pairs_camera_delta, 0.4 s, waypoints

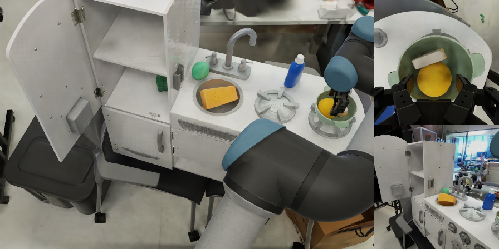R 431 -64 1220, 0 56 83, -16 81 -56, 66. Camera 1138, 0 -57 -82

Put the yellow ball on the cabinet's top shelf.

position x=+0 y=+13 z=+16 rotation rx=-0.1 ry=-0.1 rz=+0.0
